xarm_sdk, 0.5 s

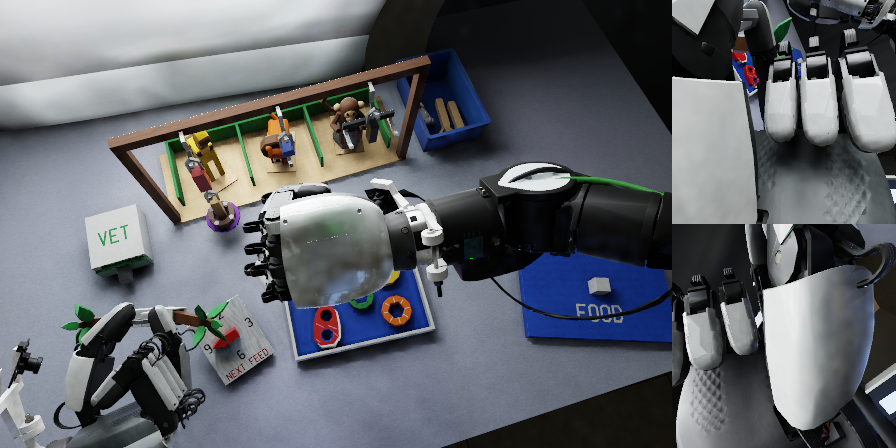R 394 44 168, 24 44 -86, 11 -90 -42, 21, tips 23 97 79, 27 53 85, 23 74 8, 41 72 -2, 58 70 -13. L 355 198 164, 92 -22 -32, -25 -97 -6, 12, tips 34 -90 68, 36 -56 74, 15 -76 6, 30 -74 -6, 46 -72 -18. Camera 225 27 636, 36 -7 -93, -20 -98 0
right.set_servo_cartesian([393.9, 44.2, 167.9, -153.9, -15.6, -0.5])
right.set_gripper_position(183)
right.move_thumb(23.1, 96.5, 79.2)
right.move_index(26.9, 53.1, 85.2)
right.move_middle(23.2, 74.4, 8.0)
right.move_ring(40.5, 72.0, -2.3)
right.move_little(57.7, 69.6, -13.1)
left.set_servo_cartesian([355.3, 198.4, 163.8, -169.9, -70.8, -24.2])
left.set_gripper_position(106)
left.move_thumb(34.5, -90.5, 67.6)
left.move_index(35.7, -55.7, 74.4)
left.move_middle(14.9, -75.9, 5.7)
left.move_ring(30.1, -74.2, -5.6)
left.move_little(45.6, -72.4, -17.9)

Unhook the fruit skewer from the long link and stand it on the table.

right.set_servo_cartesian([419.5, 75.9, 159.5, -165.4, -25.8, -0.2])
right.set_gripper_position(267)
right.move_thumb(23.0, 97.2, 79.4)
right.move_index(26.8, 52.8, 85.3)
left.set_servo_cartesian([370.7, 253.3, 158.2, -176.0, -63.1, -5.1])
left.set_gripper_position(0)
left.move_thumb(34.9, -90.9, 67.4)
left.move_index(35.8, -55.1, 74.7)
